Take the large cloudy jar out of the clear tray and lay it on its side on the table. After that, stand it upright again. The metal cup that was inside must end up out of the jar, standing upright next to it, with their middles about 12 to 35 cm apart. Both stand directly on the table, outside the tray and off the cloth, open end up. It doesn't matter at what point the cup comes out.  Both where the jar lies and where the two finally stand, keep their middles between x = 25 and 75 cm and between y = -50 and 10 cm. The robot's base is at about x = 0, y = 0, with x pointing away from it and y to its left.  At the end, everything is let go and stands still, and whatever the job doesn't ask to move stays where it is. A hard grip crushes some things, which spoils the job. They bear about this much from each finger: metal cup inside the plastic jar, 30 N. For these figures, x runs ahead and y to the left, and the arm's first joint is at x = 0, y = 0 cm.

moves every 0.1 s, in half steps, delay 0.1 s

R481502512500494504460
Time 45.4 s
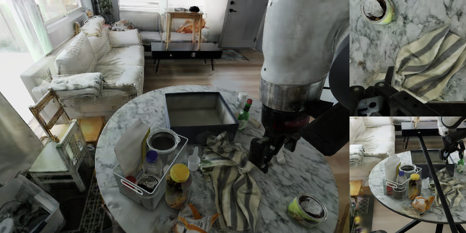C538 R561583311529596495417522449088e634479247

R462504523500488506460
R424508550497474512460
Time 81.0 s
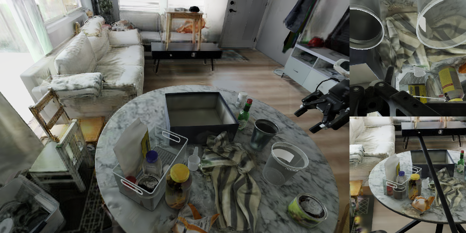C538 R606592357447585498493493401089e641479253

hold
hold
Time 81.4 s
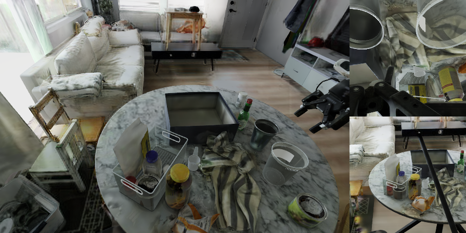C538 R606592357447585498493493401089e641479253

hold
hold
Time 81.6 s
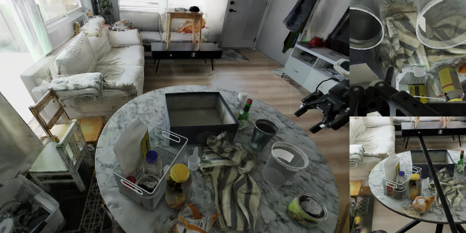C538 R606592357447585498493493401089e641479253

hold
hold
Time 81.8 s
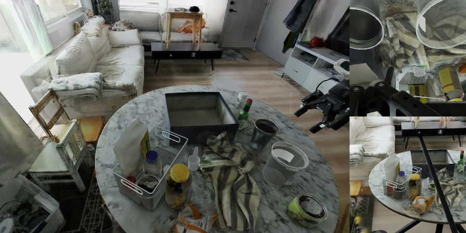C538 R606592357447585498493493401089e641479253

hold
hold
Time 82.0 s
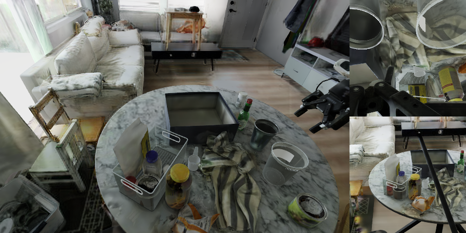C538 R606592357447585498493493401089e641479253

hold
hold
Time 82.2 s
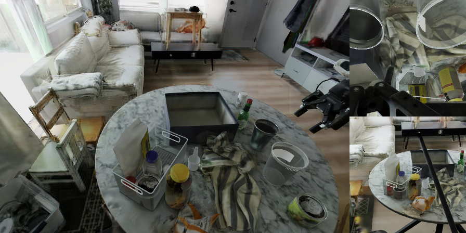C538 R606592357447585498493493401089e641479253

done
